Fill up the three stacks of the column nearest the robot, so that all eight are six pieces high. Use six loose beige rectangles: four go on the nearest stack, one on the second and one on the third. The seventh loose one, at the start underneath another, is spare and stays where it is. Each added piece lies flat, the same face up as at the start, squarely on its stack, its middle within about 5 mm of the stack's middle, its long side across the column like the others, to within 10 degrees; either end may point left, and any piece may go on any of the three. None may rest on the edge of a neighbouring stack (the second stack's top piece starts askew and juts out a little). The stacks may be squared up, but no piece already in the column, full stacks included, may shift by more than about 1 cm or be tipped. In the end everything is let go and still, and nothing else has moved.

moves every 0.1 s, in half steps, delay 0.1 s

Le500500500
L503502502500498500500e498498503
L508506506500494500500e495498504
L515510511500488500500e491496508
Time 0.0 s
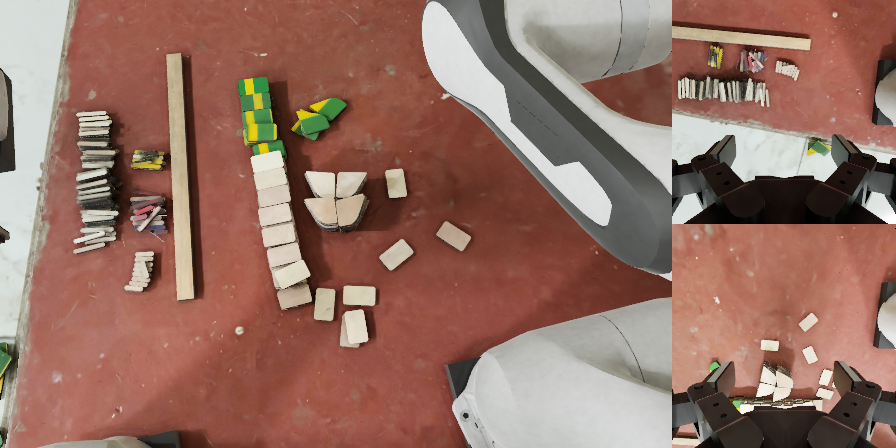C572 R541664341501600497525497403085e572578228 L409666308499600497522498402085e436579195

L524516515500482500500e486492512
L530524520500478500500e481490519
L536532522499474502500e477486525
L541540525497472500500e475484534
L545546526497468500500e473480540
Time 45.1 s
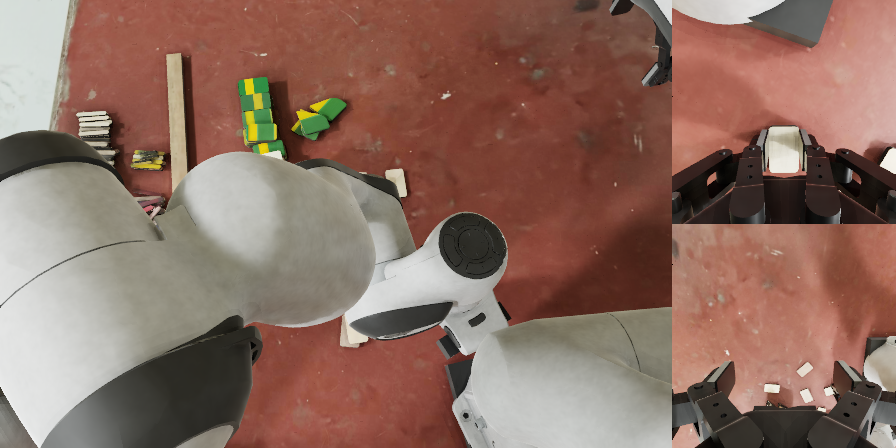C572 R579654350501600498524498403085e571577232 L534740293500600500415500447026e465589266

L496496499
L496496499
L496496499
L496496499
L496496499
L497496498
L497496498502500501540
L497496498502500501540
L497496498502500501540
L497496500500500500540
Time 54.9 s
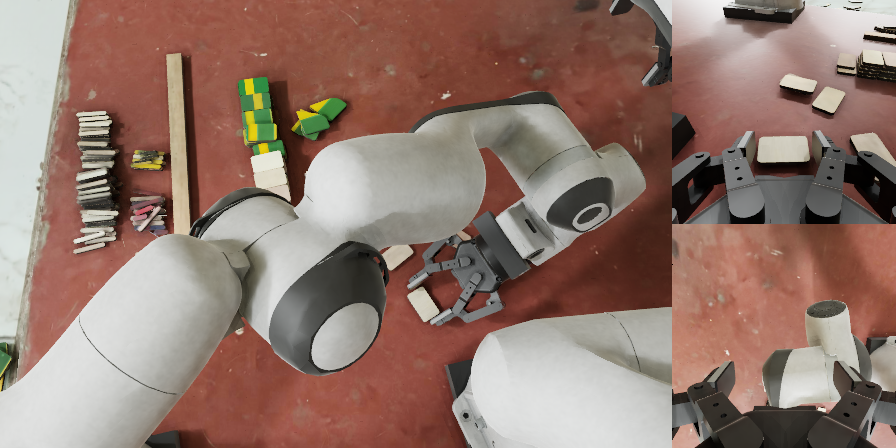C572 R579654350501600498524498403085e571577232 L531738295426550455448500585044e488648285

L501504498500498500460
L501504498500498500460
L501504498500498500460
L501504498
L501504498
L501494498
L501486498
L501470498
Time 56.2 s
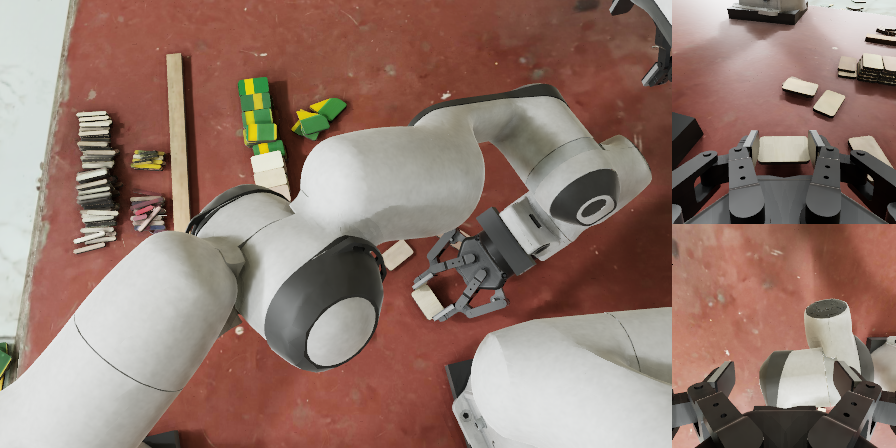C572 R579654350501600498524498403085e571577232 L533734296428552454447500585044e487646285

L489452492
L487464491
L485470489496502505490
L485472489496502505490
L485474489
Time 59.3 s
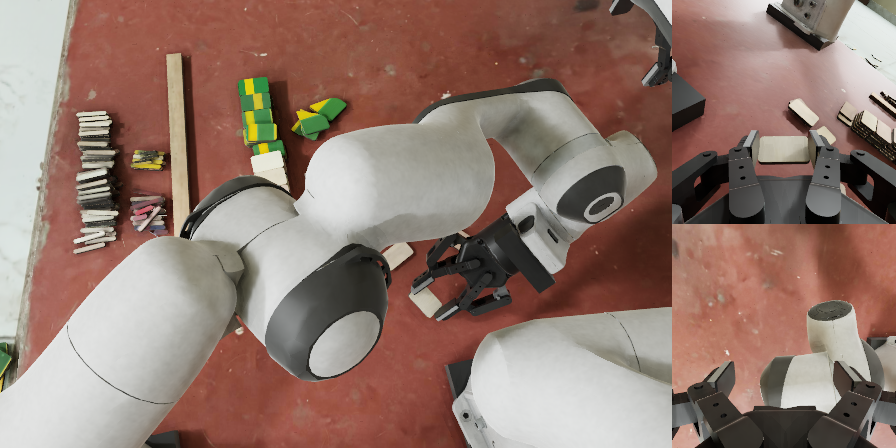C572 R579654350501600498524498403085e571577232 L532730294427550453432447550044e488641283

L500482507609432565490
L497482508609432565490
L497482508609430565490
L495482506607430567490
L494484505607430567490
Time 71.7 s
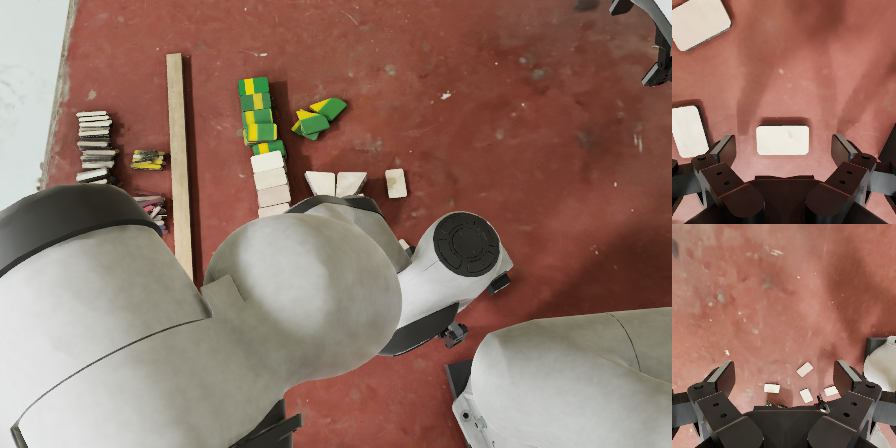C572 R579654350501600498524498403085e571577232 L531741294499600500552501415085e471589256

hold
hold
L500498500500500500460
L501500498500502500460
L501500498500502500460
L501500498498502499460
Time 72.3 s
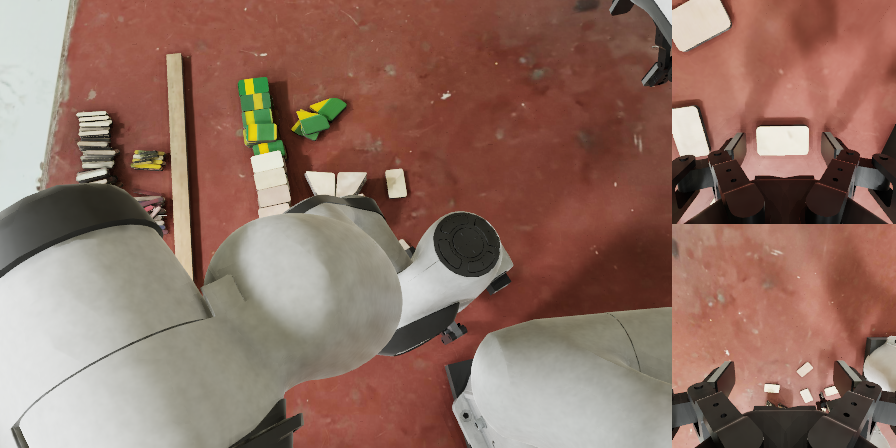C572 R579654350501600498524498403085e571577232 L532741294499600500552501414052e471589256

L500500500498500499460
L492504507500498500460
L494504505500500500460
L496504502500500500460
L496490499
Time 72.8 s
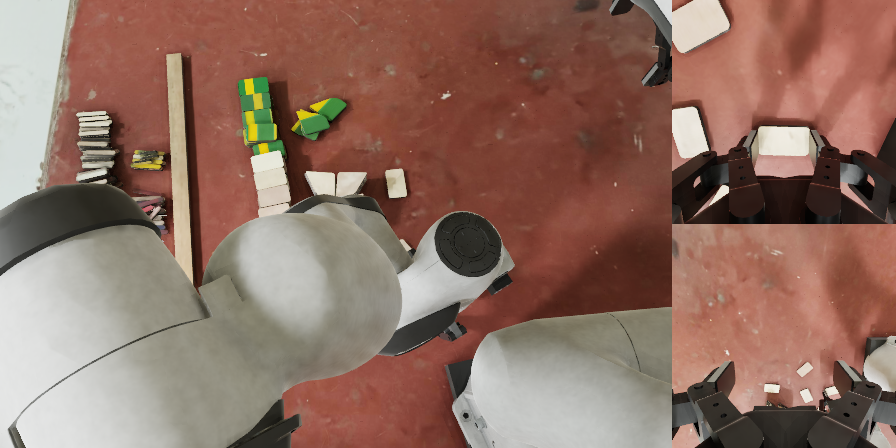C572 R579654350501600498524498403085e571577232 L532740294499600500552501414044e471588256

L494476498
L478458503500484500490
L463440510500468500490
L438428514500456500490
L417420511497450500490
L424428499496460499490
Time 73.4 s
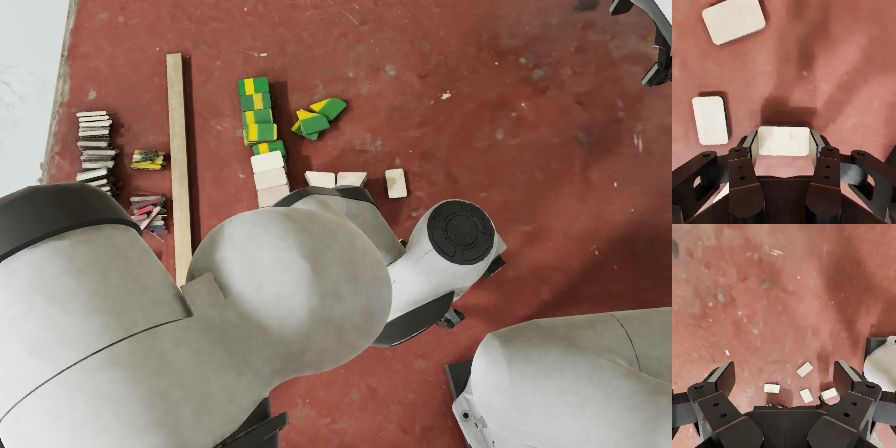C572 R579654350501600498524498403085e571577232 L527736299499600501565502424044e468586255

L418432494496460499490
L413438493497456498490
L428448490495462496490
L423450490495460496490
L418450494495456496490
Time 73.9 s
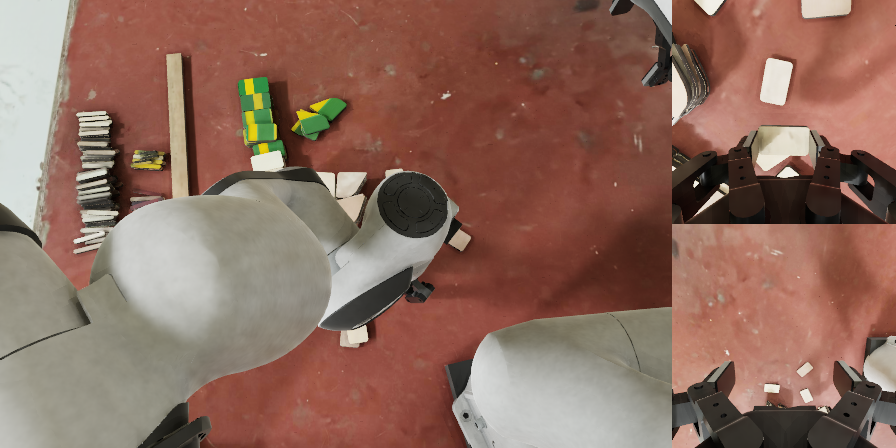C572 R579654350501600498524498403085e571577232 L514729303498600502581503441044e458580252

L430456491495462496490
L423456493495460496490
L418458494495456496490
L431462489495462496490
L424466492495460496490
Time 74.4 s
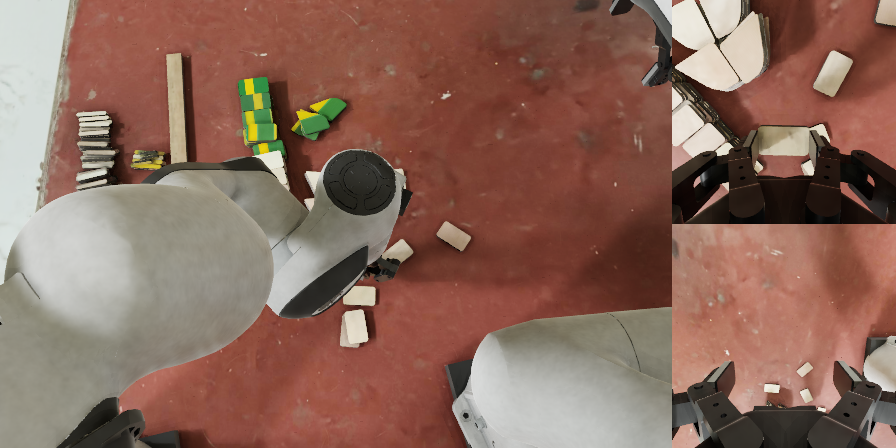C572 R579654350501600498524498403085e571577232 L500726307498600501593503463044e451577251

L419470495495456496490
L435474490495464496490
L435482494498460496490
L440486493498458496490
L454488491498466496490
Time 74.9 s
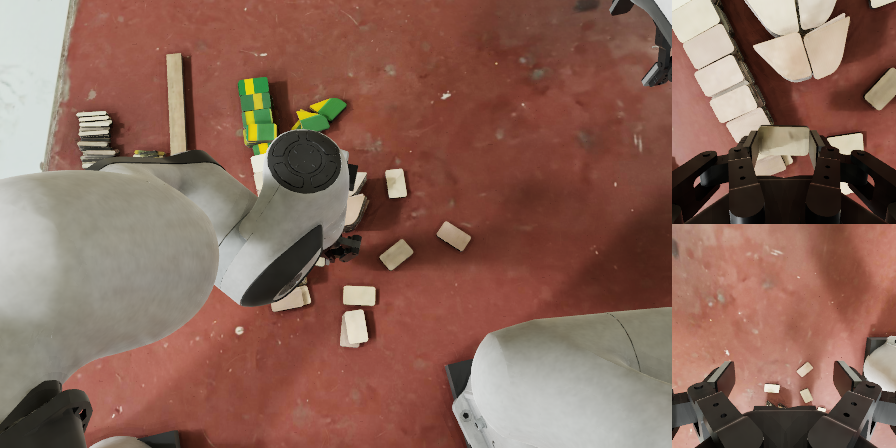C572 R579654350501600498524498403085e571577232 L488725310497600500599503487044e446575250

L460496493499466494490
L469502492499464494490
L474506491499464494490
L483510490499462494490
L490514490499464494490
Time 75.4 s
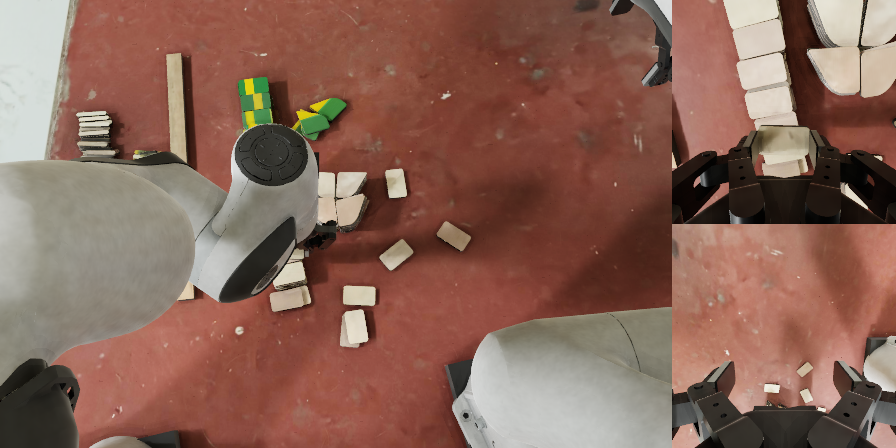C572 R579654350501600498524498403085e571577232 L481727312498600500600502507044e445575251

L494518491498466496490
L497522490500470497490
L499524492498478499490
L500524493500486497490
L502520491498490496490
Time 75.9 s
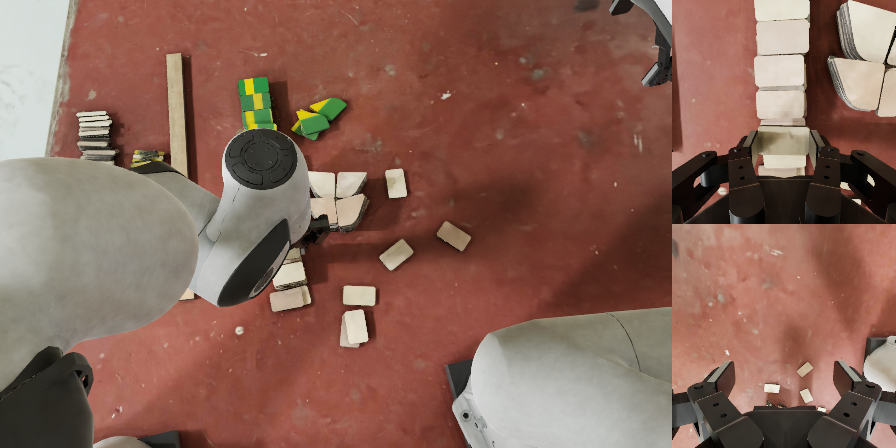C572 R579654350501600498524498403085e571577232 L480730312498600500598502521044e446576253

L503514492498494496490
L506508492
L506504492
L508502493
L506500495
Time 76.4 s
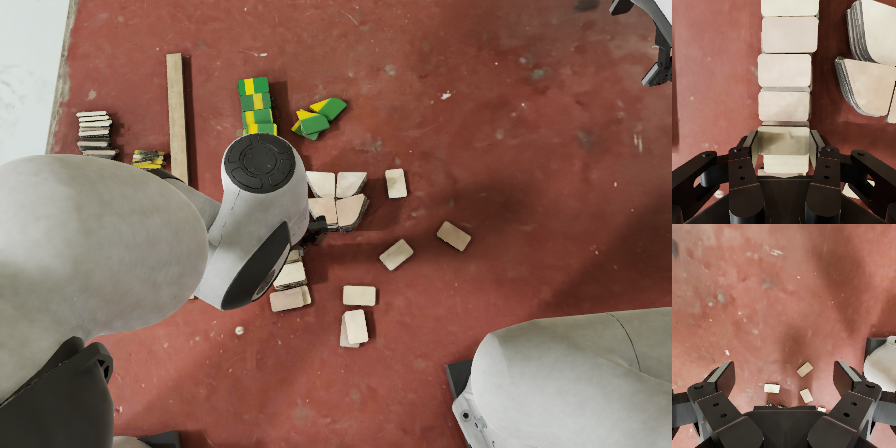C572 R579654350501600498524498403085e571577232 L480731312499600500597501524044e448577254

L505500494
hold
hold
hold
hold
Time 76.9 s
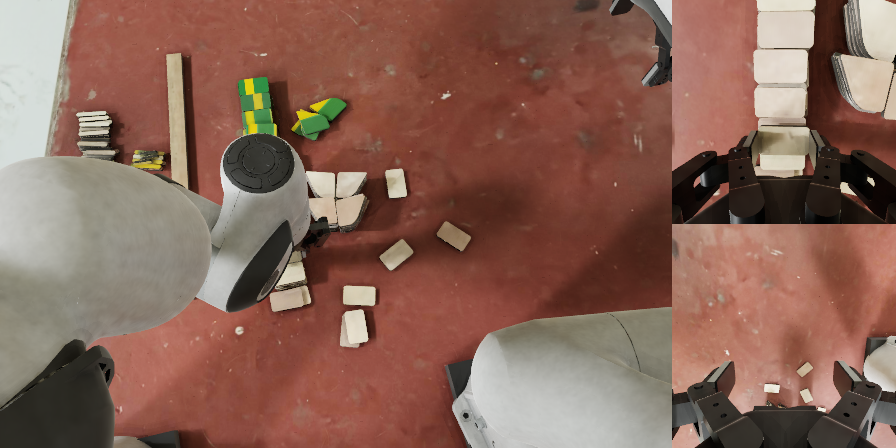C572 R579654350501600498524498403085e571577232 L481731311500600499597500524044e448577254

L498504499500498500490
L498508499
L499510502500496500490
L496512505
L498512506
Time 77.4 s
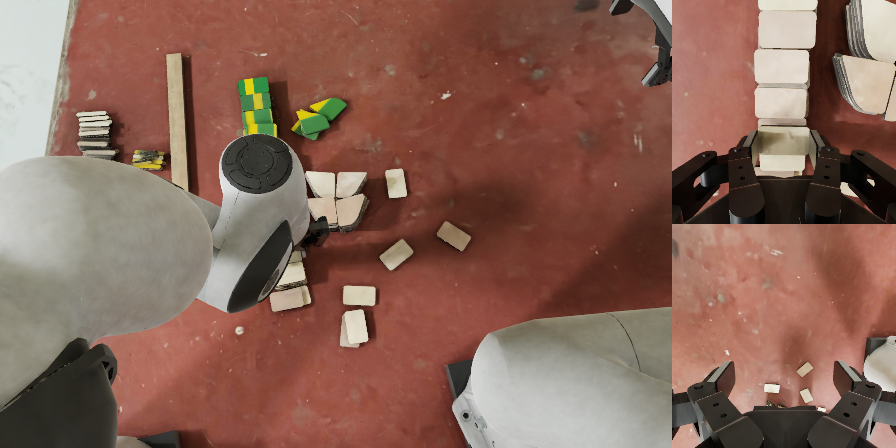C572 R579654350501600498524498403085e571577232 L481732311501600499597500525044e448577254

L498510506
L501508506
L504506505
L504504505
L504502505
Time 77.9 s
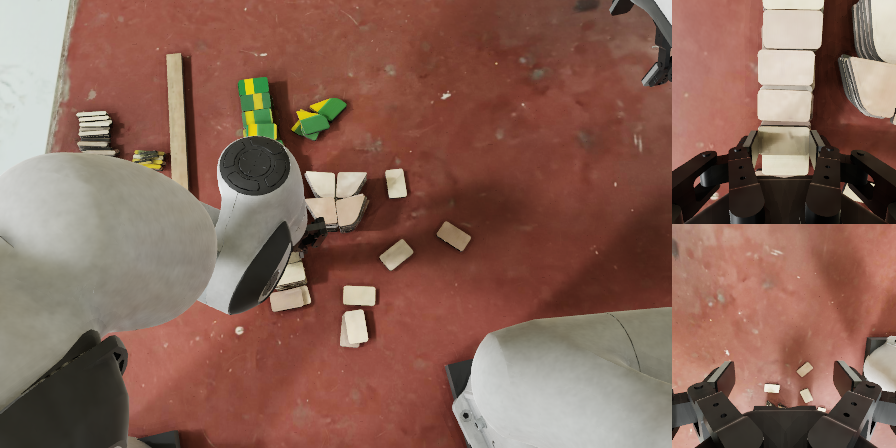C572 R579654350501600498524498403085e571577232 L480733311500600499597500526044e449578255

L504502505
L504500505
L504500505
hold
hold
hold
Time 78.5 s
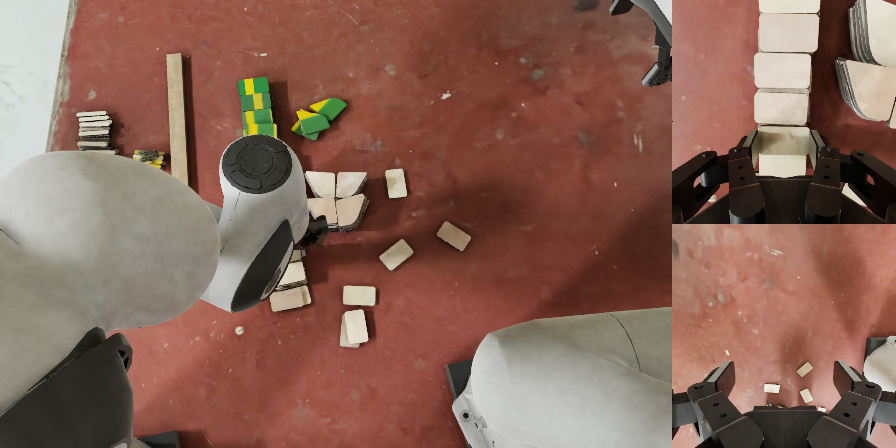C572 R579654350501600498524498403085e571577232 L480734312500600499597500526044e450578256

hold
hold
hold
L500500497499500502540
L500500497499500502540
L500500497499500502540
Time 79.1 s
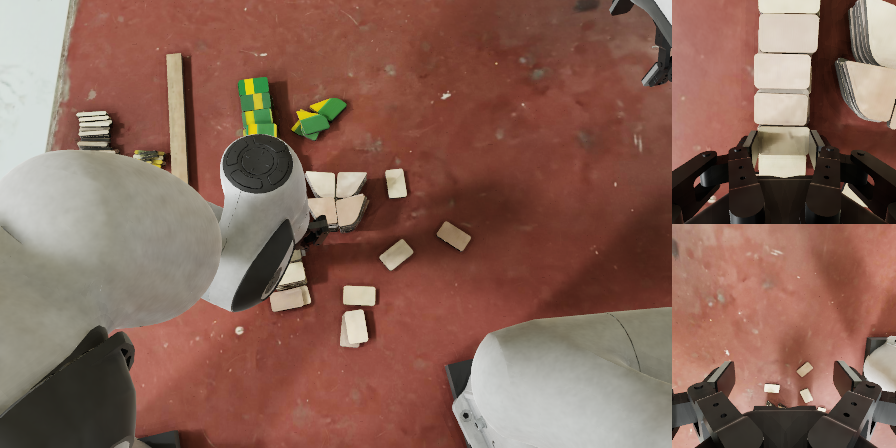C572 R579654350501600498524498403085e571577232 L480734312500600499597500526052e450578256

L500498500500500500533
L500498500500500500520
L500498500500500500508
hold
hold
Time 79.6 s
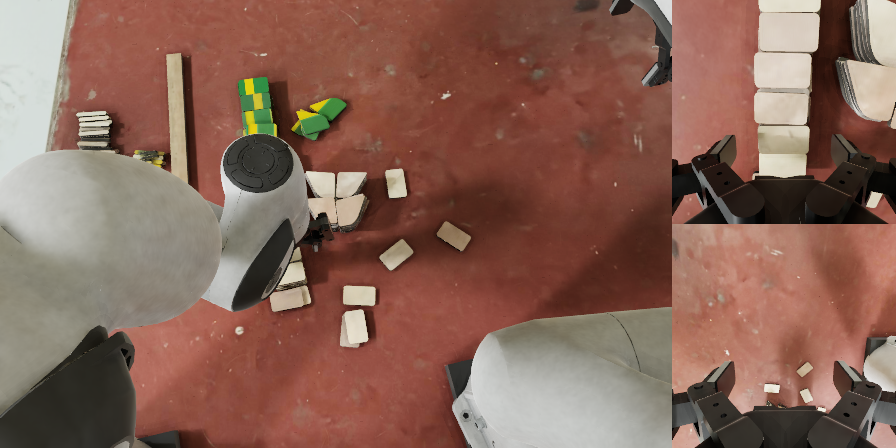C572 R579654350501600498524498403085e571577232 L480734312500600499597500526085e449578255

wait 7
L498476496
L496454495
L499442474
L506432452501502498500
L508448424502504497500
L507470403501506496500
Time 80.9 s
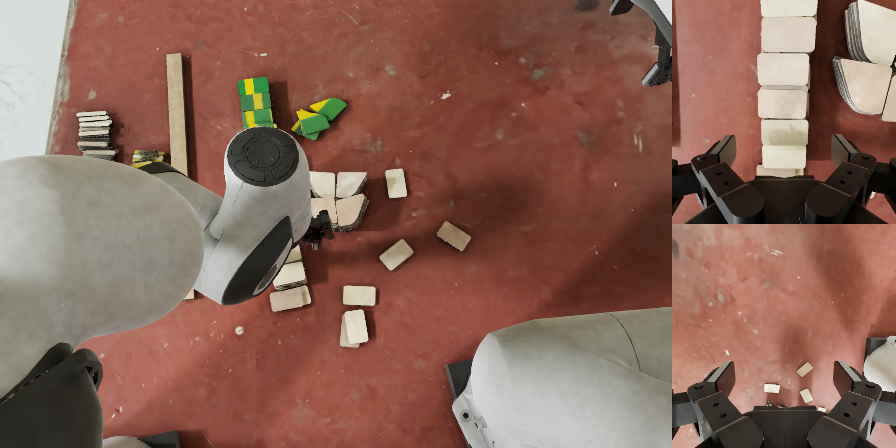C572 R579654350501600498524498403085e571577232 L481728310498600499597502523085e446576252

L500486418
L498510432502504497500
L498526452
L501534461505504496500
L501530471
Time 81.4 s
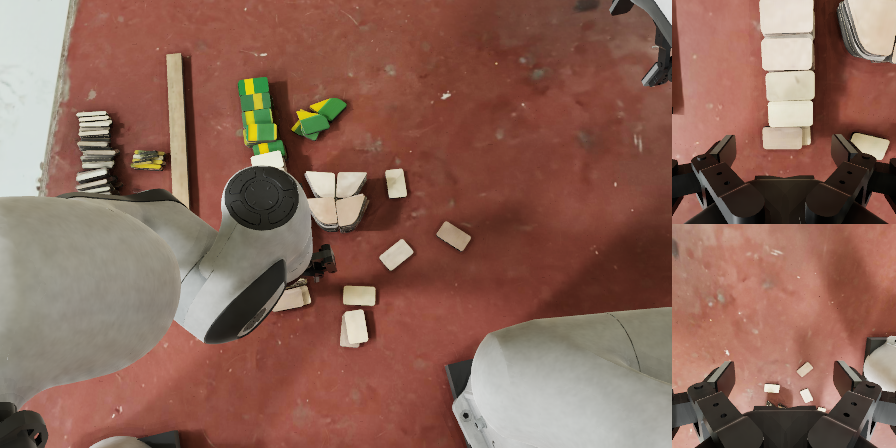C572 R579654350501600498524498403085e571577232 L481729299499600498598502520085e442574247

L503536480
L502536487
L502538491
L499538494
L497536498
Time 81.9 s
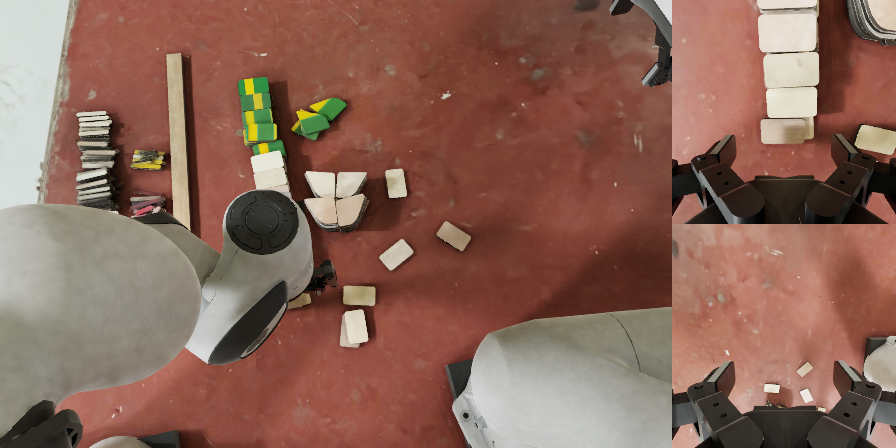C572 R579654350501600498524498403085e571577232 L482733296499600499598501520085e446575249

L497528500
L496526505
L497524508
L498522509
L498518509
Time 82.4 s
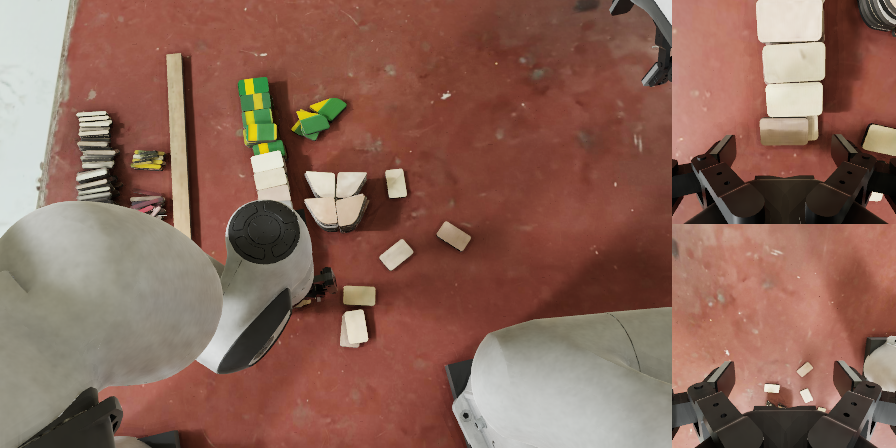C572 R579654350501600498524498403085e571577232 L482737295499600499598501520085e450577252

L498514509
L498512509
L500510507
L500510507
L498510506
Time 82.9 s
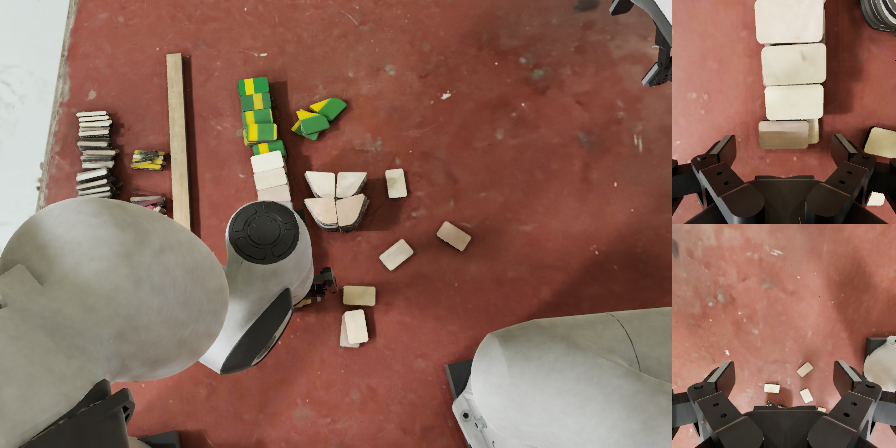C572 R579654350501600498524498403085e571577232 L482738295500600499598500520085e451577253

L498508503
L499504502
hold
hold
L502496501
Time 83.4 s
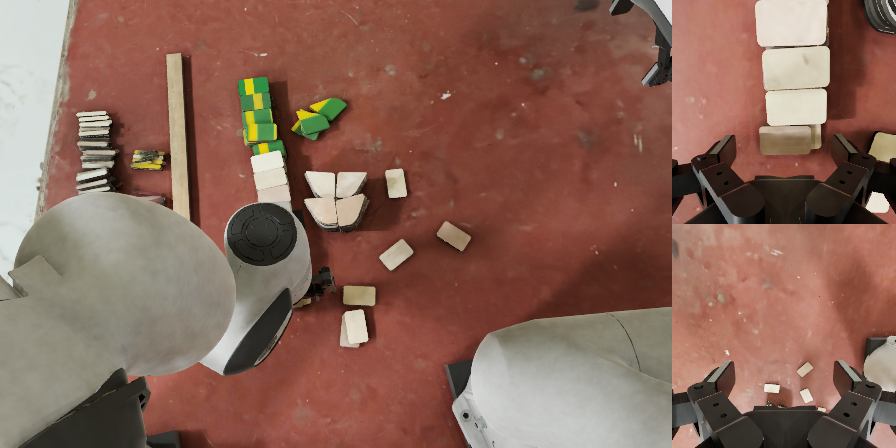C572 R579654350501600498524498403085e571577232 L481739296500600500598500519085e452578254

hold
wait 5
L500498497500500500460
L501498498500502500460
L501498498500502500460
L501498498500502500460
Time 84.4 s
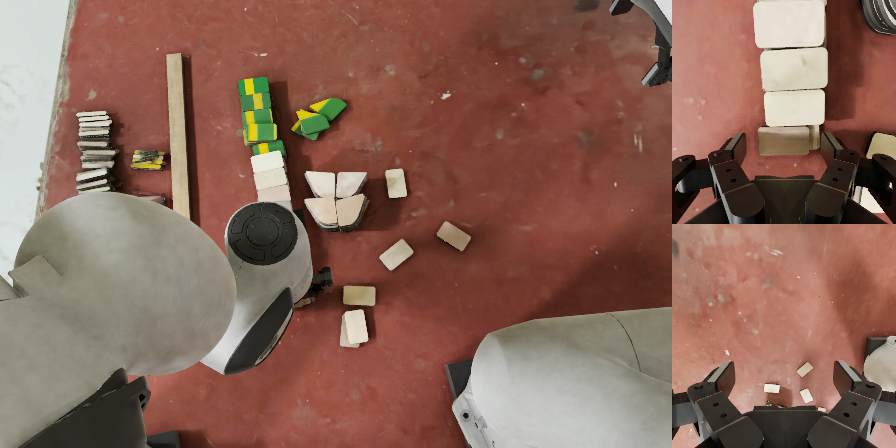C572 R579654350501600498524498403085e571577232 L481739296500600500598500519052e452578254

L501498498500500500460
L500500497499500502460
L500500497499500502460
L500500497499500502460
L498494496
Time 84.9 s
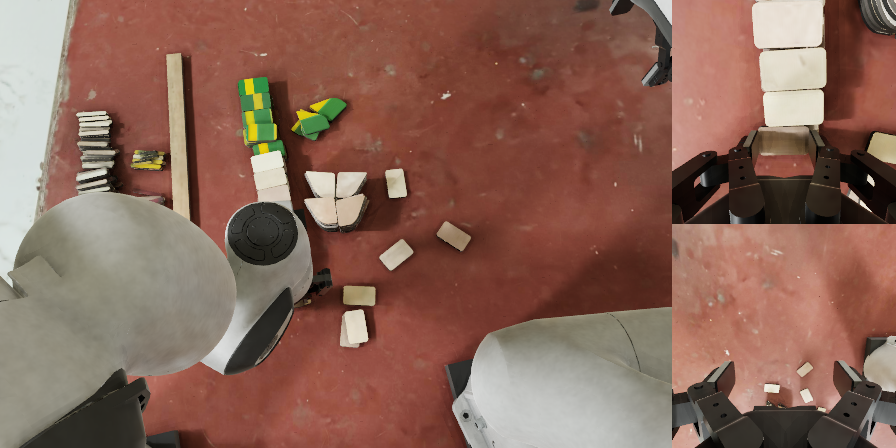C572 R579654350501600498524498403085e571577232 L482739296500600500598500519044e452578254

L498490493
L502490497498498499490
L507490498498496499490
L512490501498494499490
L515490503498492499490
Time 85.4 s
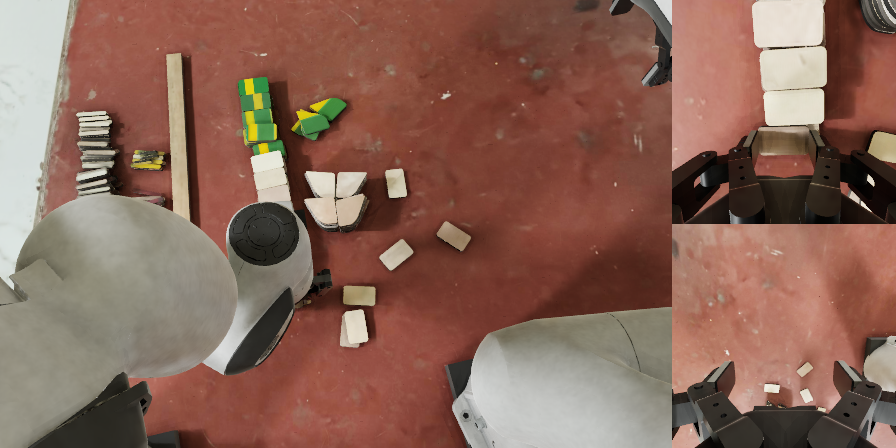C572 R579654350501600498524498403085e571577232 L482739296499600499598501518044e452578253

L518490506498490499490
L521490505500488500490
L516494505500490500490
L512496501500492500490
L506500502500494500490
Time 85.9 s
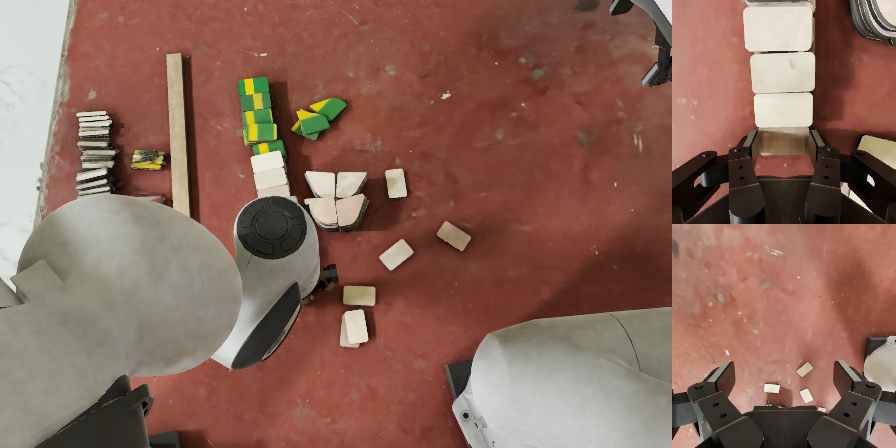C572 R579654350501600498524498403085e571577232 L484738297500600499598500521044e453578253

L502502501500494500490
L502502501500494500490
L502502501500494500490
L502502501500494500490
L502502501500494500490
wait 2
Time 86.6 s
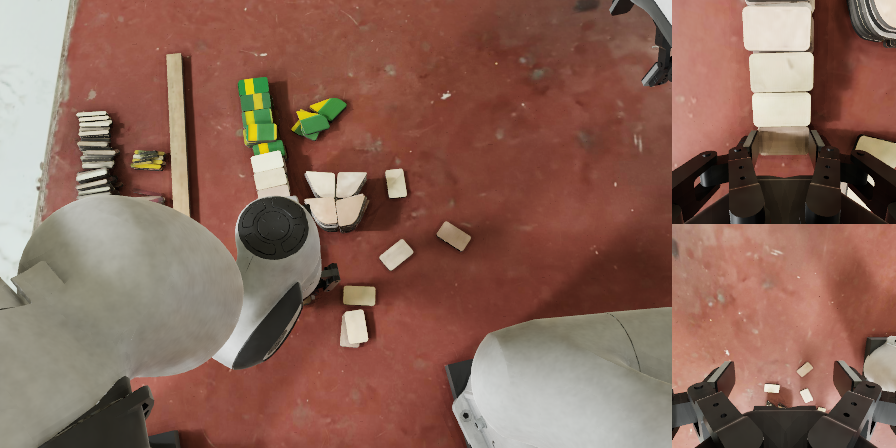C572 R579654350501600498524498403085e571577232 L484738297500600499597500523044e453578253

hold
hold
hold
hold
hold
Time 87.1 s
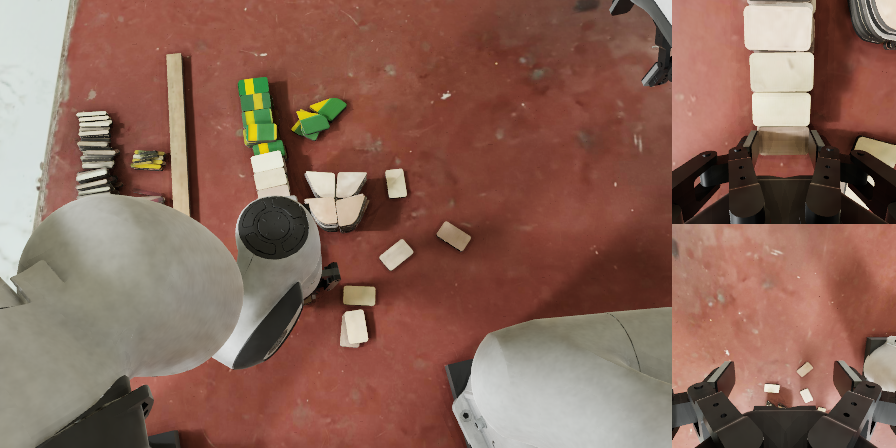C572 R579654350501600498524498403085e571577232 L484738297500600499597500524044e453578253

L500502500499500502540
L500502500499500502540
L500502500499500502540
L500502500499502502533
L500502500500502500521
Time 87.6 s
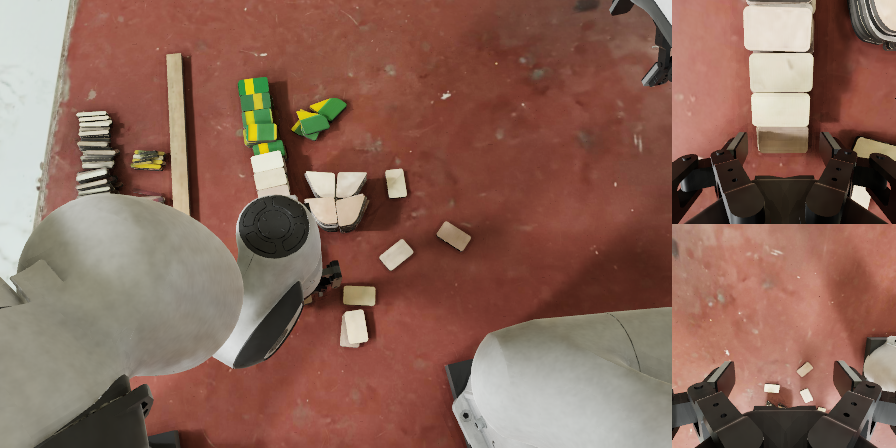C572 R579654350501600498524498403085e571577232 L485738297500600499597500525077e453578253

L499502502500502500508
hold
hold
hold
hold
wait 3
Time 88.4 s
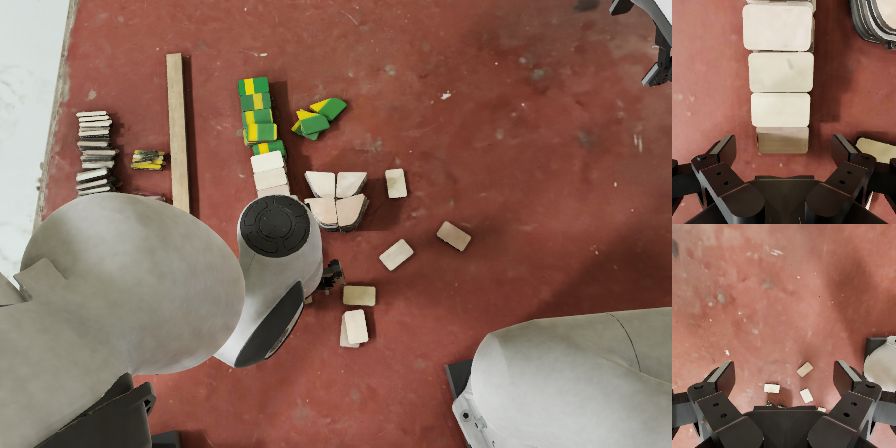C572 R579654350501600498524498403085e571577232 L485738297500600499597500525085e453578254

hold
hold
L498486499
L496472495
L518456499500506500500
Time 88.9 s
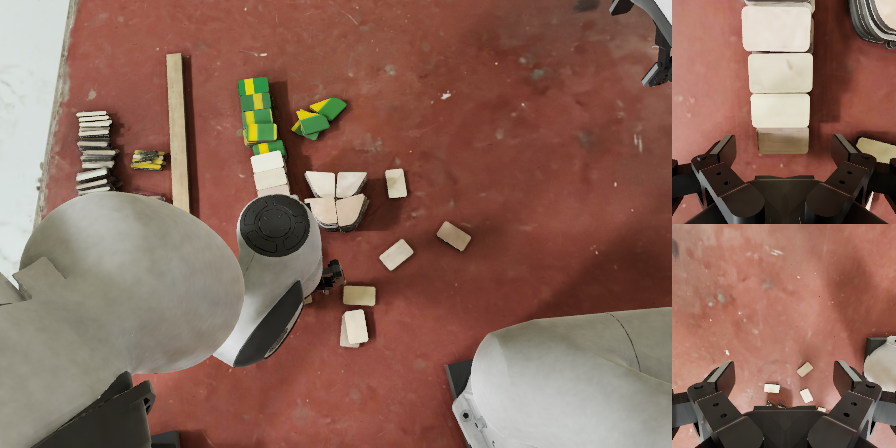C572 R579654350501600498524498403085e571577232 L484738298499600499598501522085e452578253

L543442499500512500500
L571436495500516497500
L589436491500518497500
L594450487500518497500
L592466486498518499500
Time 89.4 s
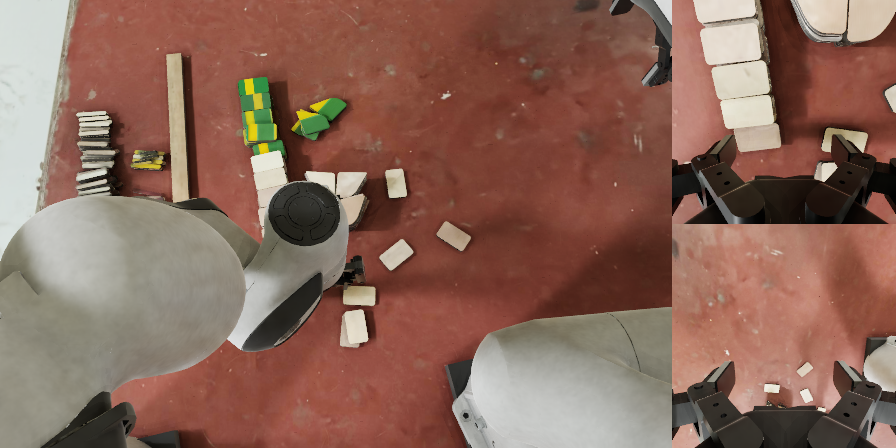C572 R579654350501600498524498403085e571577232 L495732300499600500600501509085e451577251

L567478487498512499500
L554502487497512500500
L542522491499512502500
L536534492499512502500
L529532494499510502500
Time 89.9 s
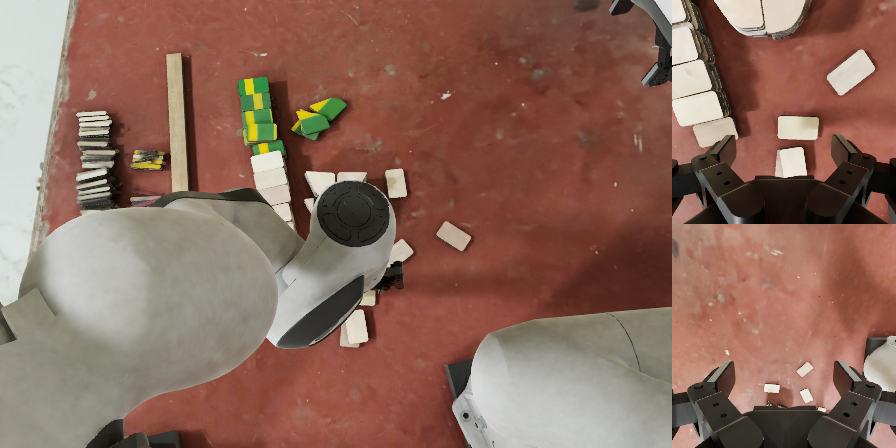C572 R579654350501600498524498403085e571577232 L505731298500600500600500499085e454578250

L524534498
L518530499
L513528499
L511524498
L511520498
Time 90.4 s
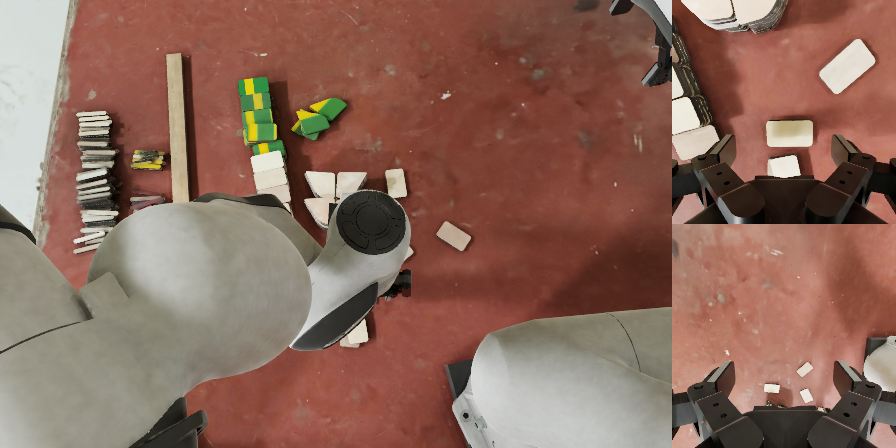C572 R579654350501600498524498403085e571577232 L507737298498600500600502495085e460581254

L511514498
L510512500
L510514500
L508512499
L508508499
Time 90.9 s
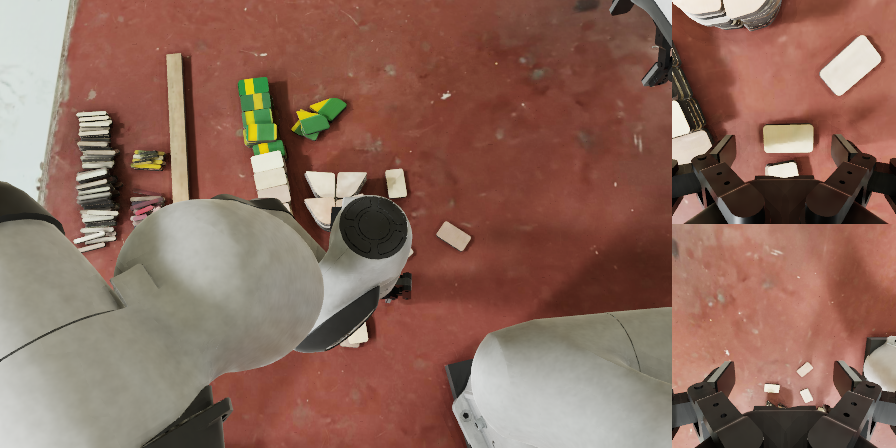C572 R579654350501600498524498403085e571577232 L507740298498600500600502495085e462583255

L508504499498496496500
L508500499498496496500
L508498499500496497500
L508498499500494497500
L507498498
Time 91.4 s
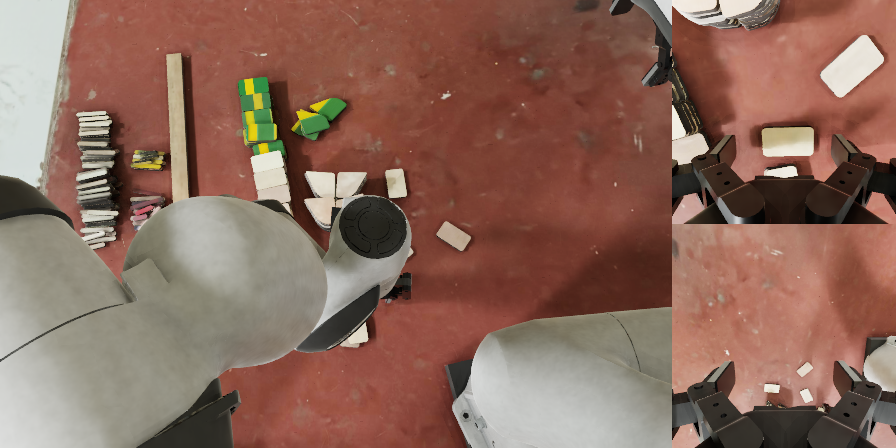C572 R579654350501600498524498403085e571577232 L507740298498600499600502496085e463583256

L505498496
L504500495
L504500495
hold
hold
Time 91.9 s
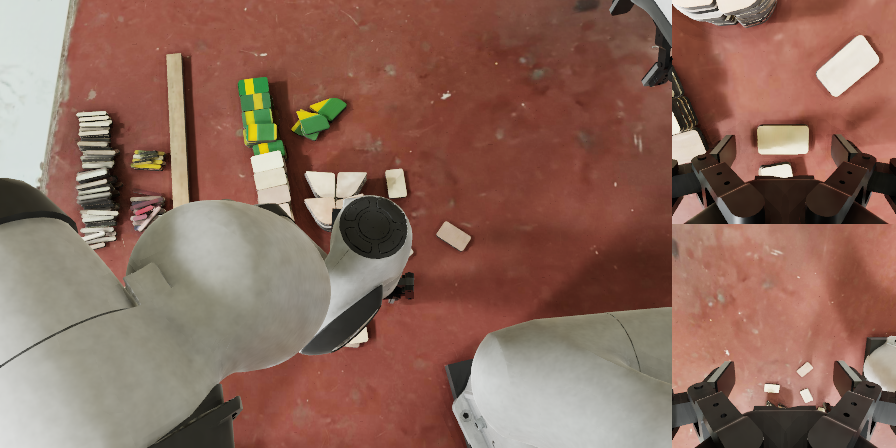C572 R579654350501600498524498403085e571577232 L509740297499600499600501497085e463583256

L496500502
L495500504
L495500504
hold
hold
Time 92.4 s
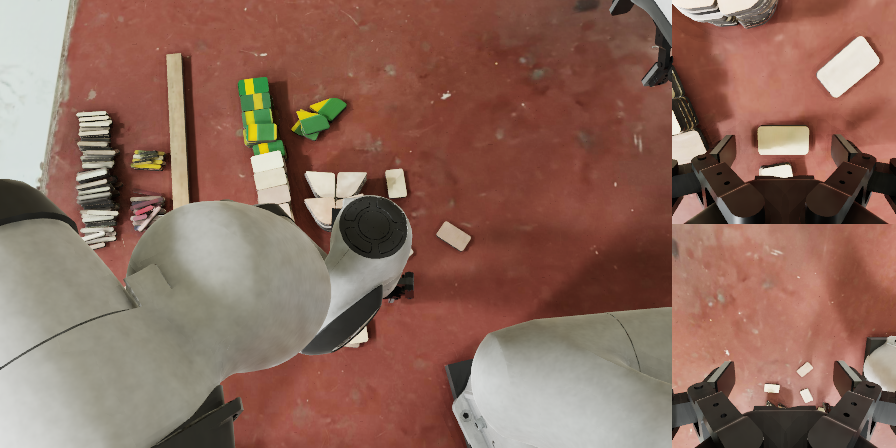C572 R579654350501600498524498403085e571577232 L508740298499600499600501497085e463583255

hold
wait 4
L498500499500502500460
L500500497500502500460
L501500498500502500460
L501500498500502500460
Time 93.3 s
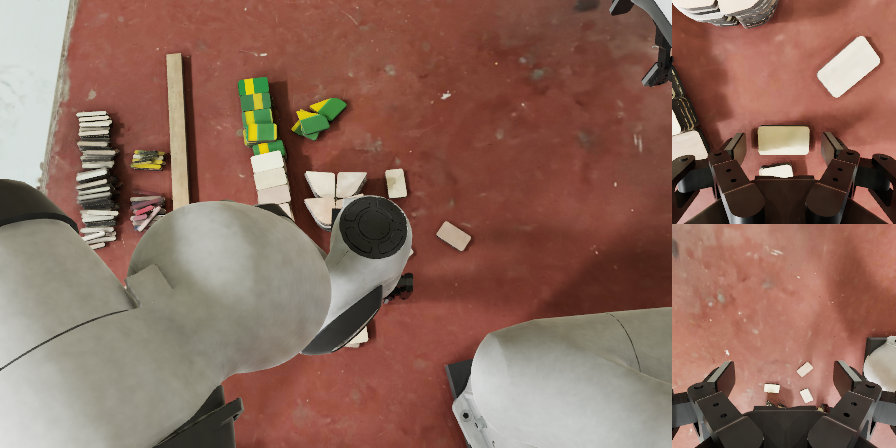C572 R579654350501600498524498403085e571577232 L508740298499600499600501497052e464583255

L501500498500502500460
L498500499500502500460
L498500499500502500460
L498500499500502500460
L497478498
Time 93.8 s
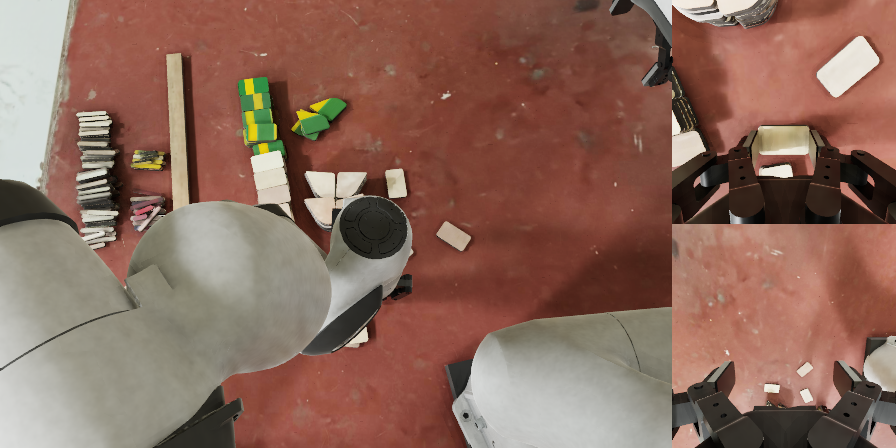C572 R579654350501600498524498403085e571577232 L508740298499600499600501497044e463583255

L495456496
L474434501500490500490
L450414508500478500490
L423412510500472500490
L404418509498468499490
L412434502498472499490
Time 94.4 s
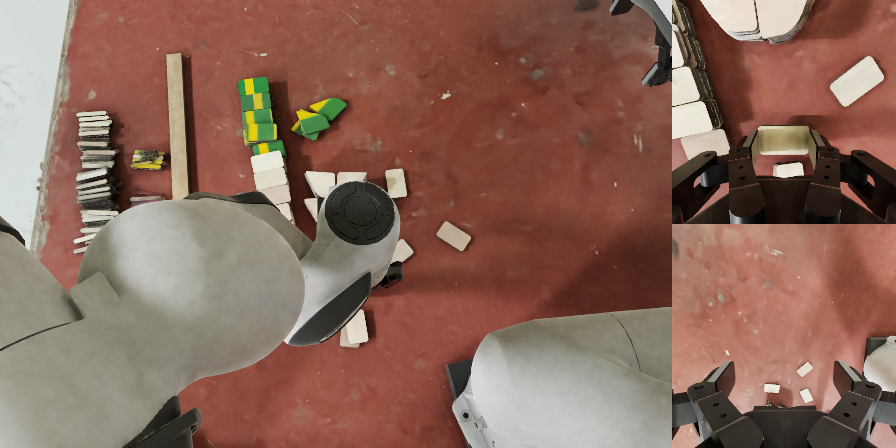C572 R579654350501600498524498403085e571577232 L502733301499600500600501506044e456579252

L414454499498472499490
L424466499500472500490
L433476500499474502490
L449478502500478500490
L462484502500484500490
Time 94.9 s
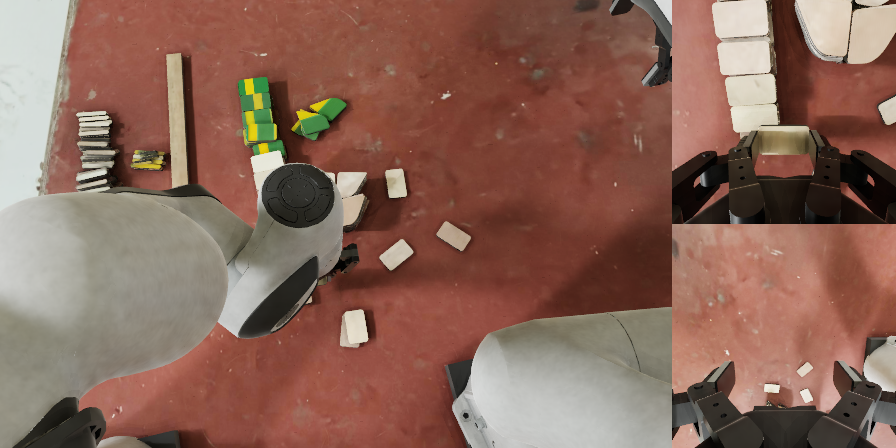C572 R579654350501600498524498403085e571577232 L488729303499600499598501519044e448575250

L470490503501490498490
L476492502501492498490
L478494503501494498490
L479496505
L484502505
